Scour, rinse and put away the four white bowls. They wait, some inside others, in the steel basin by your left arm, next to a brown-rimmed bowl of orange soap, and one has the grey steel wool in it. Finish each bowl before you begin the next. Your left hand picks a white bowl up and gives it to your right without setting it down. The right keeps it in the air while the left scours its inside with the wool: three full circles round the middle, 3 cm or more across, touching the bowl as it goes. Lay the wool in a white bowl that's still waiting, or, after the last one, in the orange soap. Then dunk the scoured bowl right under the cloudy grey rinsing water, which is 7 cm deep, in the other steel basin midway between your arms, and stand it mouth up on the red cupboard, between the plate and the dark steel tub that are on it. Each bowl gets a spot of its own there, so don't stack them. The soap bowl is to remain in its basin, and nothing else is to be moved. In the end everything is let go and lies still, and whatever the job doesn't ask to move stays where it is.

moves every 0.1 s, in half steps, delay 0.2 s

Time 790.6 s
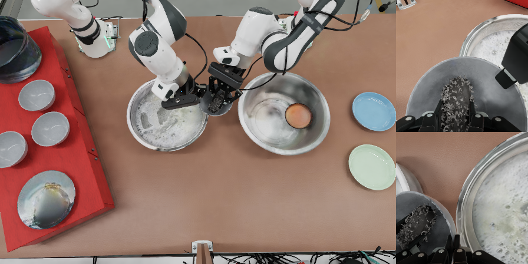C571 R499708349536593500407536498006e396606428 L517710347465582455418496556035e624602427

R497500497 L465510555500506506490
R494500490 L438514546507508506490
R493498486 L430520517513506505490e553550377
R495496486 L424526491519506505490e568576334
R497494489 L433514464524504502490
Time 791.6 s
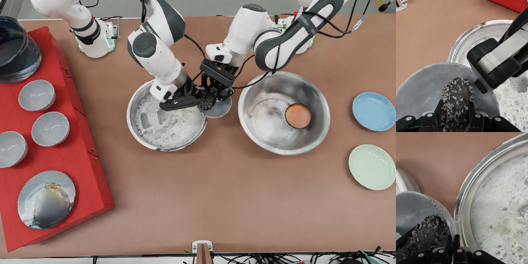C571 R498708348536593499407536499006e395606428 L510708346465583457418495557035e628605419

R506500508 L560502483494494498490
R505500505 L570508502487496501490
R505502505 L560508530484496504490
R503502505 L551502550483496508490
L523496564485498511490e496462569
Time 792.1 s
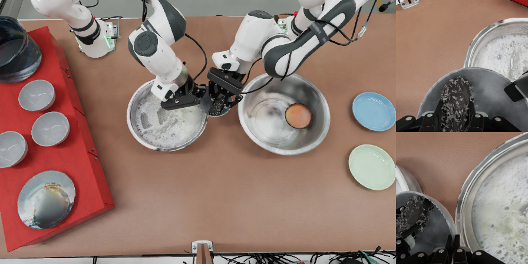C571 R499708349536593500407536498006e396606428 L518710342468584457417496555035e634607416

R497502497 L498492570487502511490e487468559
R492502490 L468496560495504511490
R489500485 L448500550501506511490
R490500483 L434510524508506508490
R492498481 L425518503514506508490
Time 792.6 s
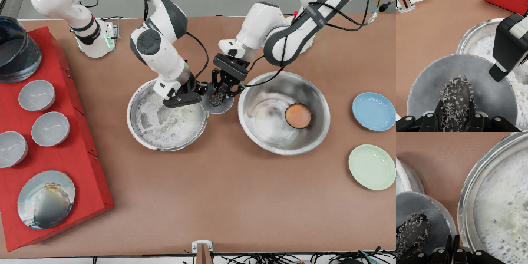C571 R500708351536593501407536497006e396606428 L518709353461579453418494558035e633603424

R496498484 L430510476517504505490
R500498492 L439502457523502500490
R508498502 L466492440522500495490e549584383
R512500511 L491484425518498494490e556578397
R511504515 L522488429512494495490
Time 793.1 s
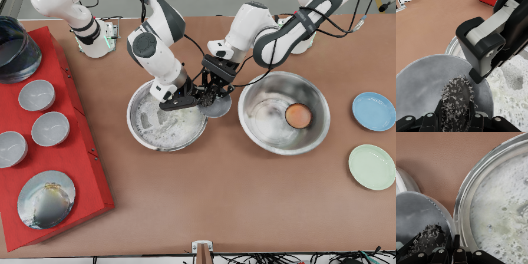C571 R498708347536593499407536499006e395606428 L509709351462581456419494558035e630606418

R511504515 L542492441505494495490
R509504513 L559500470499492498490
R506504510 L570504491492492500490
R506504510 L568506518487494503490e545480534
R502504507 L563504537484496506490e535468555
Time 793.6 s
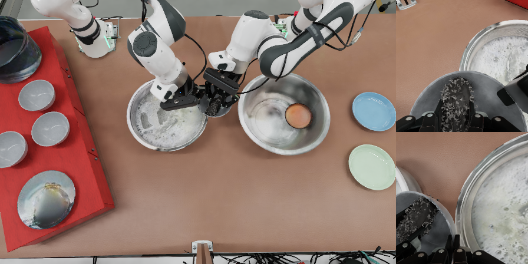C571 R498707348536593500407536498006e395606428 L514709341468585458417496555035e635610412

R501502504 L537498555485498511490
R496502499 L512490565486500513490
R492502492 L480490563491502512490
R487500486 L458492557497504512490
R486498484 L439502536503506511490
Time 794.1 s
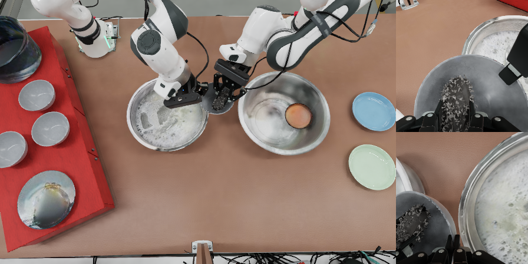C571 R501708351536593501407536497006e396606428 L520710350463581454418494557035e639607417

R488496484 L425510518510506511490
R489496485 L427508487515504506490
R495496488 L428504469519502505490
R501496498 L451490448519500499490e526578399
R508496508 L474480431517498496490e539578405
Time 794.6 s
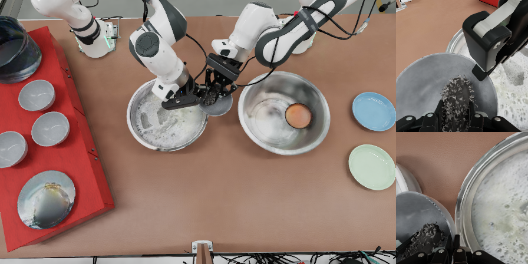C571 R499708349535594500406535498006e396606428 L511710353460580455419493559035e634607417

R511496515 L508482428514496495490
R512498518 L533484430508494494490
R510498517 L554494452501492496490
R507498512 L567500474495492497490
R504498509 L569502506489494501490
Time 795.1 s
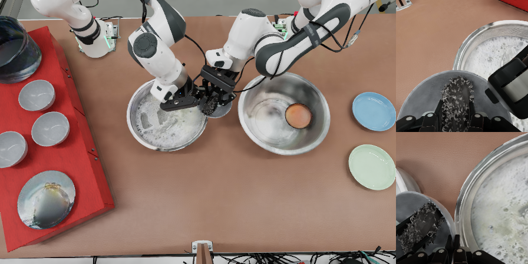C571 R498708347536593499407536499006e396606428 L512709342467585458417496556034e635612410

R502498509 L570506524484494504490e547478541
R500500506 L550500546483496510490e539472549
L529492561484498512490
R494500498 L494486564490502514490
R488500491 L471488563495504513490
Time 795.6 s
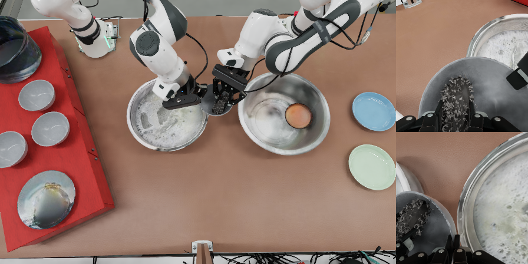C571 R500708350536593500407536497006e396606428 L521711346466582454417496556034e641610413

R485498486 L447496544501504513490
R486498484 L430500529507506512490
R488498482 L425506501512504509490
R491498485 L421506479515504506490
R496498491 L439492457518500503490
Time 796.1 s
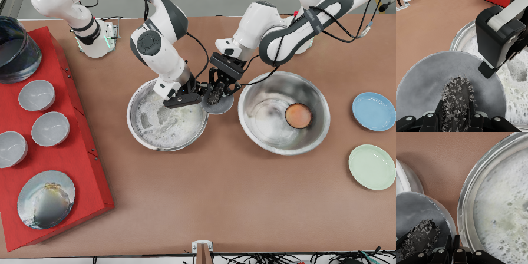C571 R500708350535594501407535497006e396606428 L515711354460580455419494559034e639608415

L458478439519500497490
R510504511 L491476430514496495490e535566429
R512506518 L518478422510494494490e543558439
R512508518 L545490439503492495490
R511508515 L562496460499492498490
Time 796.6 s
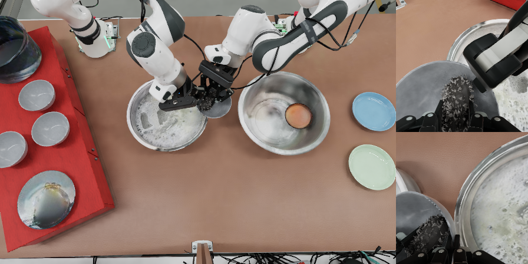C571 R498707347536593499407536499006e395606428 L509709346465584458418495557034e635612410

R507506512 L569502489494494500490
R506506510 L574508509487494503490
R505504505 L558504509487494503490
L541496523488494507490
L528488528488496507490
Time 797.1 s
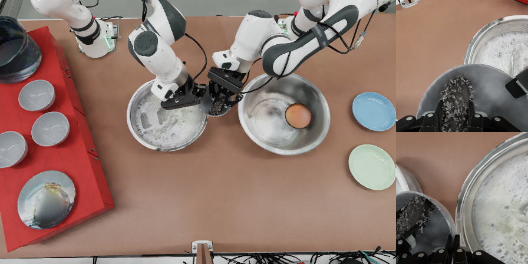C571 R499708349536593500407536498006e395606428 L518711343468584457417497556034e641613409

R496500491 L523486531485496509490
R493500488 L513486530489496510490
R493500488 L506490526492496508490
R491500485 L502494523494498507490
R491500485 L501496521497498505490
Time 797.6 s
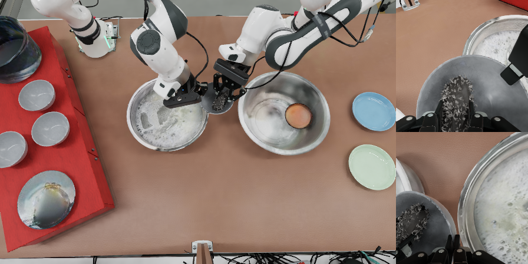C571 R500708351536593501407536497006e396606428 L520710349464581453417496556034e643610414

R491498485 L501496521497498505490
R491498485 L501498521497498505490
R491498485 L499498520498498508490
R491498485 L499498520498498508490e517506498
R493498486 L501500519498498506490
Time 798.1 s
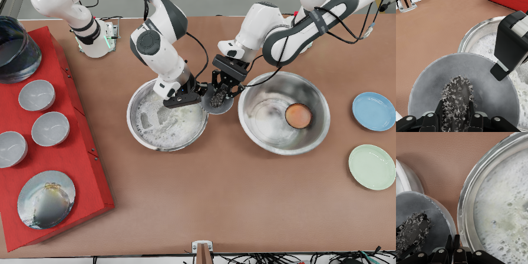C571 R500708351536593501407536497006e396606428 L519710352462580453418495557034e643609415

R493496486 L504500517
R493496486 L504500516
R493496486 L504500516
R493496486 L504500516
R493496486 L505500514
R493496486 L505500514
R493496486 L505500514
R493496486 L503494511
R493496486 L504488509
R493496486 L505468503
R493496486 L507450498
R495496488 L527432491501494504490
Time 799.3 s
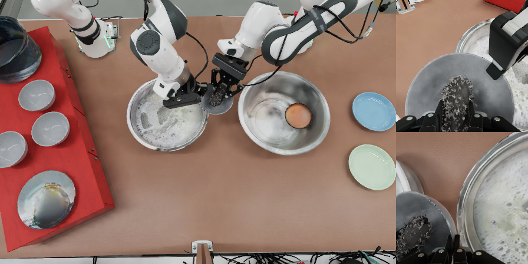C571 R500708350536593501407536497006e396606428 L518709353461579452419495558034e643609416

R500496494 L547420485499490502490
R507496504 L584424480500480500490
R513498514 L613428478500470500490
R514498516 L642448479502460501490
R512500516 L658464481503452503490
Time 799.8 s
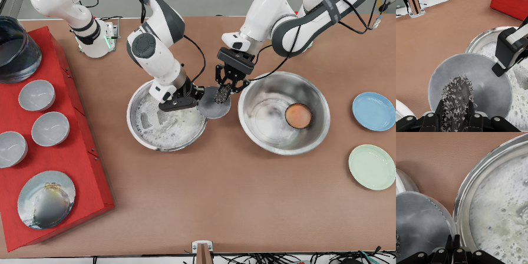C571 R497708347536593499407536499006e395606428 L524700351465579450415496552034e649607422

R510500511 L667482488504444507490e609518567
R504500507 L669494492504440509490e602520570
L670506497502438509490
L668512498500438506490
L665514500498438506490
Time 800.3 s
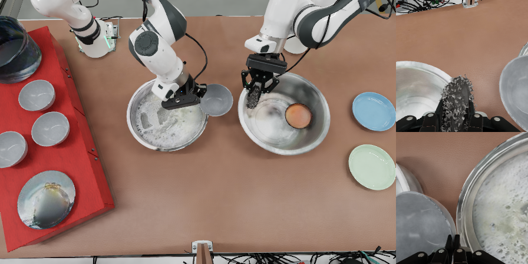C571 R499708349536593500407536498006e396606428 L553701347486581444403499523034e660605434

L663512499495438505490
L664510495492438506490e559518567
L663508493490440506490e551514567
L658512489489442503490
L651516485487446501490
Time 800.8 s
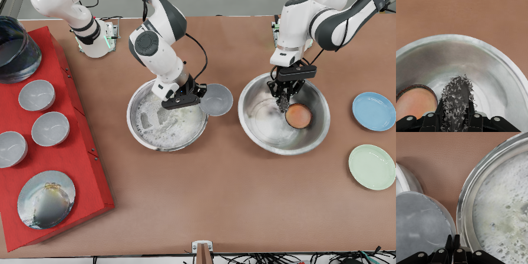C571 R499708349536593500407536498006e396606428 L585712347510584447401502484033e666605443

L624530485487456501490
L602544481485464500490
L572558479485476500490
L545564477485486500490
L523558477486494498490e416468464
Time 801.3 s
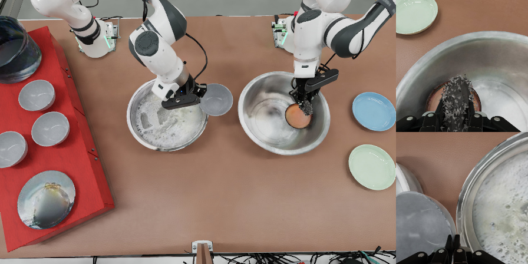C571 R499708349536593500407536498006e396606428 L610723349525585453410503457033e668605448

L509550473486496496490e403466458
L501532471486498496490
L500520467485498496490
L497502462485500496490
L497490462486500498490
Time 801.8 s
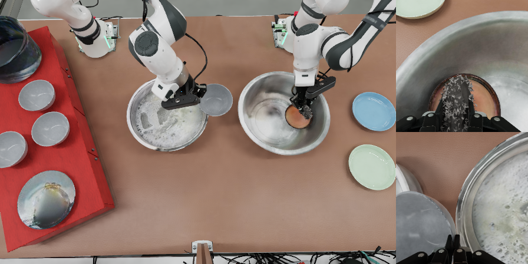C571 R499708349536593500407536498006e396606428 L615737350526585455412502453033e657601443

L495484464487500501490
L495480466487500503490
L494480467487500503490
L493480469487500503490
L493480469487500503490
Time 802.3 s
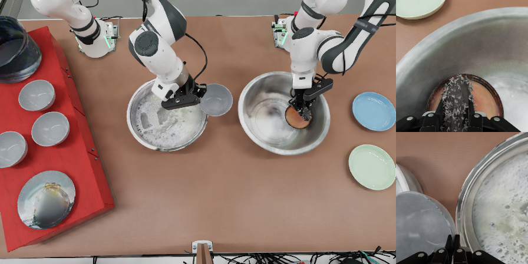C571 R499708349536593500407536498006e396606428 L615739350528584454412504452033e650600440

L492482473489500503490
L494488484493502502490
L496494493
hold
hold
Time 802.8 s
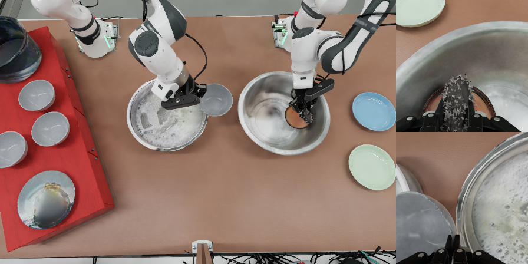C571 R499708349536593500407536498006e396606428 L615737346528582449412501452033e650600440

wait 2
L499504504
L499508504
L498520506
L498532508
L498544508
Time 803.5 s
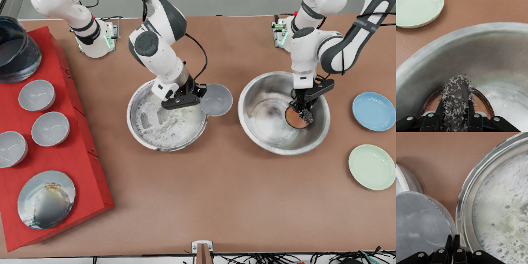C571 R499708349536593500407536498006e396606428 L615737345527582449412500453033e650600439

L501548504
L505544497498498493490
L504536491498498493490
L507526487496498493490
L505522487
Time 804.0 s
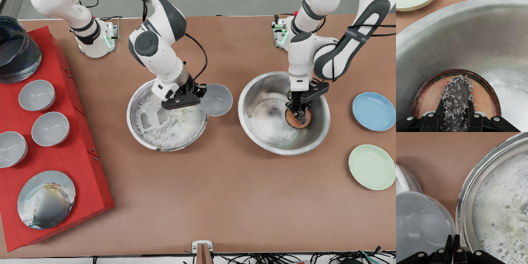C571 R499708349536593500407536498006e396606428 L613747348525583451412499453033e649602433

R496502499 L503518488
R494502500 L501516490
R470508503 L499510489
R447514505 L499506489
R404524510 L499502489499498502521
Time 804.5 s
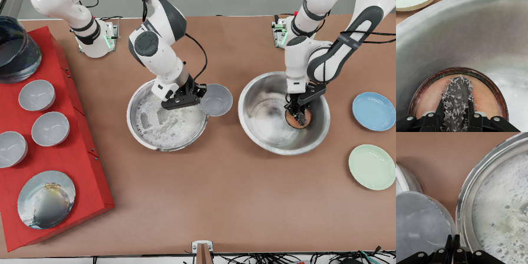C571 R499708349536593500407536498006e395606428 L614750348527582449412501453033e649603428

R367530517 L499500489500498500522
R341534523 L501496490500498500522
R329536528 L500496492500500500514
R345548532 L499482496
R367560534 L501468498
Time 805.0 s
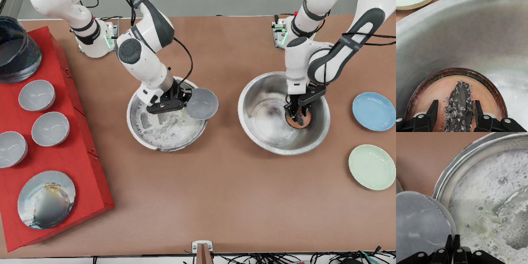C571 R482714348534594501406534498006e391603430 L614751347527582449412500453053e651604427

R406580529 L501436502
R436598525 L511410507
R461608517 L529382516502500492500
R473616509 L541372531505500487500e596500641
R483610504 L543360548507500489500e648532652
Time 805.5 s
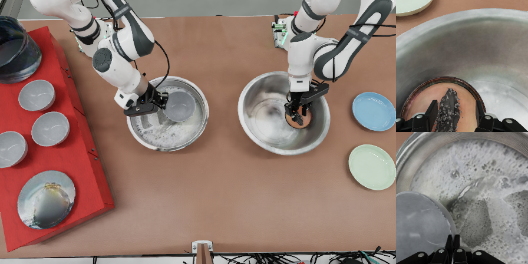C571 R462727351535594501406535498006e385601432 L611741344523582447412494453054e652602435

R487602501 L540340554509500496500e679560662
R490580499 L531348556509502504500
R494560498 L524370560510504509500
R497540495 L513418561511506507500
R500528494 L503456559511506505500
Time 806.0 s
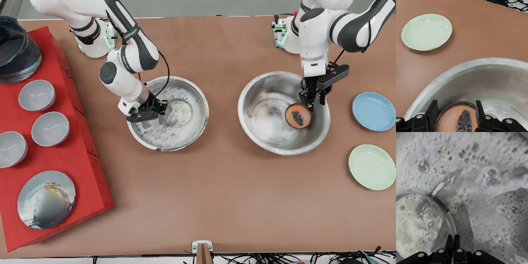C571 R459745353534594501406534498005e391605425 L618712344531579447413500450054e667604456

R502520494 L493494552512506501500
R502518494 L488514545511506497500
R499516496 L490524539512506495500
R499516496 L490524537512506495500
R497514495 L491524535512506495500
